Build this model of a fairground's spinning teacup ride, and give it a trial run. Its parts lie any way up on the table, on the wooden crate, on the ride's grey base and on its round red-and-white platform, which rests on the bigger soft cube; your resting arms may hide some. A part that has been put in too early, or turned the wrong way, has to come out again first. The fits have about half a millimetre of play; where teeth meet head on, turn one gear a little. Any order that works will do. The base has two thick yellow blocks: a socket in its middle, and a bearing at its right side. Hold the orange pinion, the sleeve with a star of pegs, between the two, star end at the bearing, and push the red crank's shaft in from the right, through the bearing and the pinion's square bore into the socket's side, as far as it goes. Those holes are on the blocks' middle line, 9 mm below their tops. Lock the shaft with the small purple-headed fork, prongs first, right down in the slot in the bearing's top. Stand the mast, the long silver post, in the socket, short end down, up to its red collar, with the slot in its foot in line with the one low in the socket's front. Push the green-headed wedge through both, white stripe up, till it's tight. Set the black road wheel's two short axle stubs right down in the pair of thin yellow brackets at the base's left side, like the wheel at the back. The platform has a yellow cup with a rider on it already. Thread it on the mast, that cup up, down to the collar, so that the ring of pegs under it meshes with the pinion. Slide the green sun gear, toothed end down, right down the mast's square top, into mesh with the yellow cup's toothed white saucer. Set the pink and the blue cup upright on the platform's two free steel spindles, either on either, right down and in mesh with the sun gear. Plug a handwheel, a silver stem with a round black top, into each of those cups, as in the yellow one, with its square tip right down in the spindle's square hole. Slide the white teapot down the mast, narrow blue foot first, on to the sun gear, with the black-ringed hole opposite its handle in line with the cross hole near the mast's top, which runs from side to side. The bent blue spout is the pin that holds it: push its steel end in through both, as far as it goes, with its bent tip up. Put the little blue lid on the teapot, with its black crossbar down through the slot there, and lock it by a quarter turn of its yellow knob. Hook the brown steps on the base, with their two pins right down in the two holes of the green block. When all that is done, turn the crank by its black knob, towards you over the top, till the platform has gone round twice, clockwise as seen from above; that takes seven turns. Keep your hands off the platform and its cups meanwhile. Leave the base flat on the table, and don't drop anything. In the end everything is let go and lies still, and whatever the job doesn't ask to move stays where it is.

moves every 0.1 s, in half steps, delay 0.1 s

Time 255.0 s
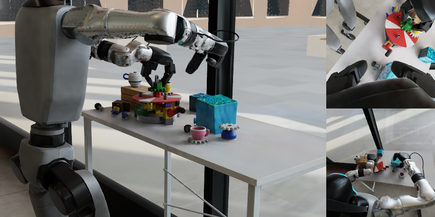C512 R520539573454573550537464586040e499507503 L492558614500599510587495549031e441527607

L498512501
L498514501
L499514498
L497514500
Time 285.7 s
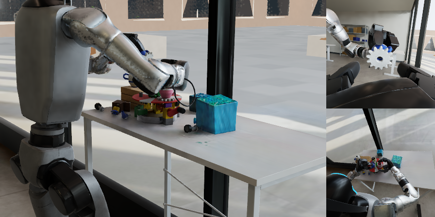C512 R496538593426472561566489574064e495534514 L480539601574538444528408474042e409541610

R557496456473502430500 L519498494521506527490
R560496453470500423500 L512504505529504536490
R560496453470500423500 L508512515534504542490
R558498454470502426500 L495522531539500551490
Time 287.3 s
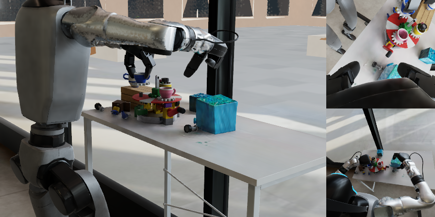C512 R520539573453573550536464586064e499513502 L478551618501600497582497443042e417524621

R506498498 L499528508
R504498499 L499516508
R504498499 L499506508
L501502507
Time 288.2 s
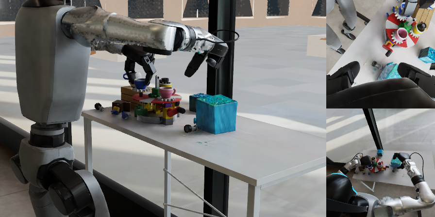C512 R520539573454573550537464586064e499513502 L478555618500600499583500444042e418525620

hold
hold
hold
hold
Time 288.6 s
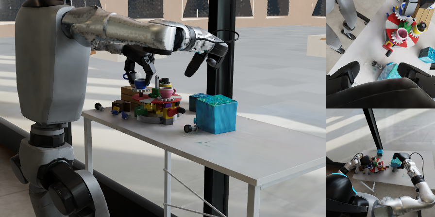C512 R520539573454573550537464586064e499513502 L478556619499600499583500444042e418525620

L500502500501504502490
L500504500501508502490
L499506498501508502490
L499508496500506503490
L502508496
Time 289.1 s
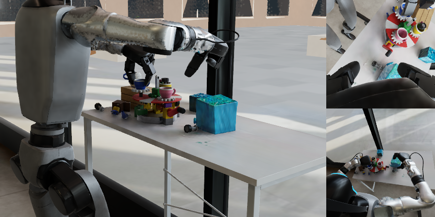C512 R520539573454573550537464586064e499512502 L477556619499600499582500442042e418524620

L502510496
L502508496
L502506496
L502508496
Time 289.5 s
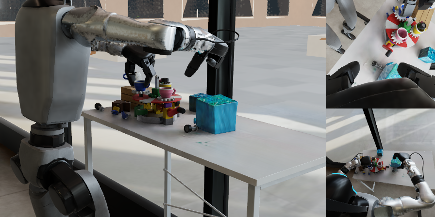C512 R520539573454573550537464586064e499512502 L478557619498600499581501442042e419525620

L502510496
L500510497
L500512497
L499514496
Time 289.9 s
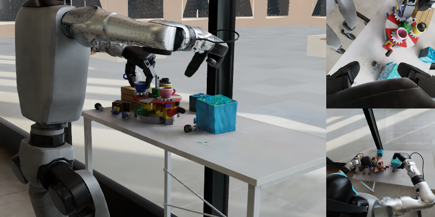C512 R520539573454573550537464586064e499512502 L478558619499600499581501442042e419525620

L499518496
L499514496
L499510496
L499506496
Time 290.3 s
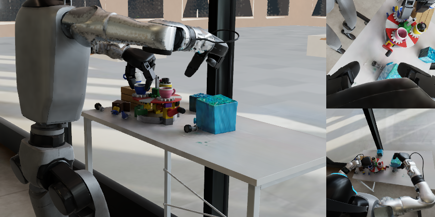C512 R520539573454573550537464586064e499512502 L478560619499600499581501442042e419526619

L499504496
L499504496
L499504496
L500504497
hold
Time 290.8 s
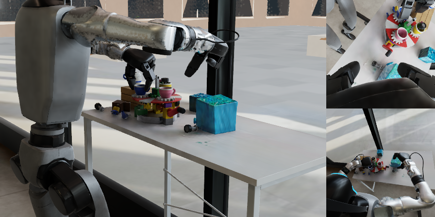C512 R520539573454573550537464586064e499512502 L478560619498600499581501441042e419526619

hold
hold
hold
L500500500500500500527
L500500500500500500527
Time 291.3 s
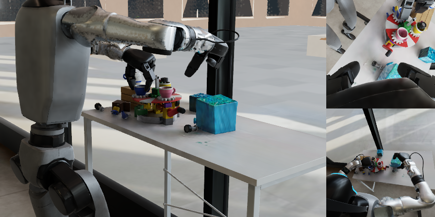C512 R520539573454573550537464586064e499512502 L478561619498600499581501441042e419526619

L500500500500500500523
L500498500502500499514
L500498500502500499510
L500498500500500500508
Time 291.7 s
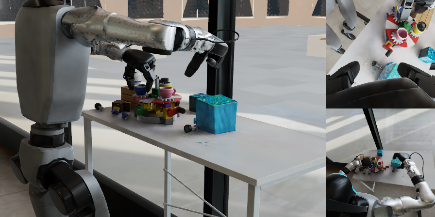C512 R520539573454573550537464586064e499512502 L478561619498600499581501441055e419526619

L500498503500498500507
L500498503500498500506
L501496502499500498506
L502498499499500498505
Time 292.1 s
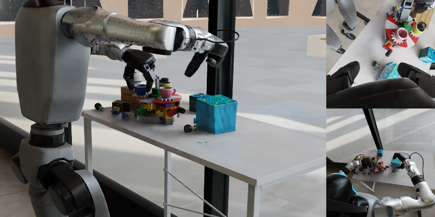C512 R520539573454573550537464586064e499512502 L478561619498600499581501441057e419526619

L502498499499500498505
L502498499500500500505
L500500500500500500505
L500500500500500500505
L500500500500500500505
L500488500500500500505
L500476500500500500505
L500462500500500500505
L500458500500498497505
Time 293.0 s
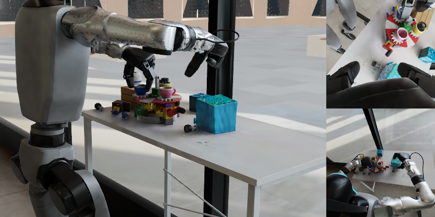C512 R520539573454573550537464586064e499512502 L477559619498600499581501441057e418525620

L490462506499490498505
L482468513497480497505
L473474521496468498472
L468478528495462497472
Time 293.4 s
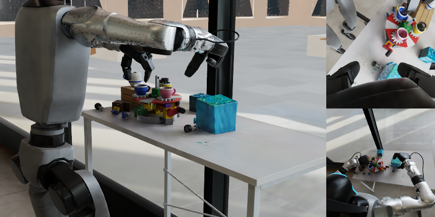C512 R520539573454573550537464586064e499512502 L475553620498600499585501448056e414524621

L461482534493454495479
L456484538493448495490
L450492543495438494500
L446498550495432494500
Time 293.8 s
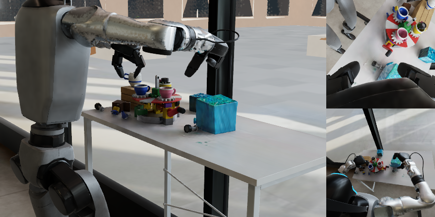C512 R520539573454573550537464586064e499512502 L467551625500600494596499474035e405524620

L441514557495428494500
L441522560495426494500
L442536559496428493500
L444542560498432494500
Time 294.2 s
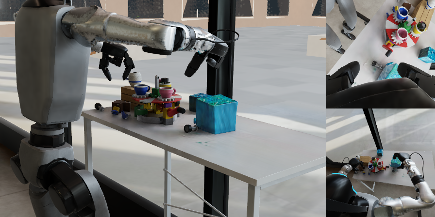C512 R520539573454573550537464586064e499512502 L456556631505599489599497516035e395527617

L447550555499438496500
L450554552500444497500e489538472
L451558548502448499500
L453558544500454500500
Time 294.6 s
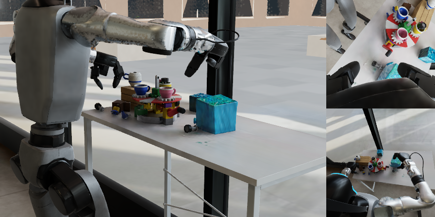C512 R520539573454573550537464586064e499512502 L448566638513598487585496553035e392533612

L458552540501460502500
L462550533501466502500
L469544525503474503500
L470538521501478504500
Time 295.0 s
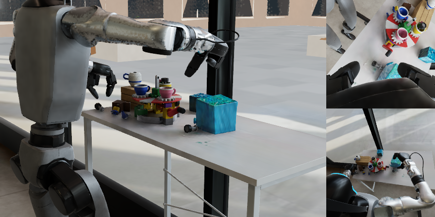C512 R520539573454573550537464586064e499512502 L444573642516598489573496569035e393537609

L478524511501488504500
L486514505501494504500
L492506499
L492506499
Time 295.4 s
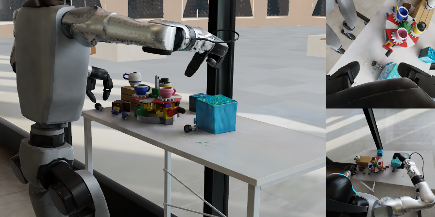C512 R520539573454573550537464586064e499512502 L442576644517598490567496574035e394539608

L494506500
L494506500
L494504500
L496502498
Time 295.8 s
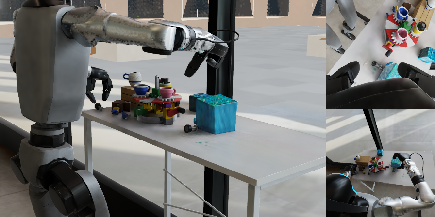C512 R520539573454573550537464586064e499512502 L442577644516598490567497574035e394539608

hold
hold
hold
hold
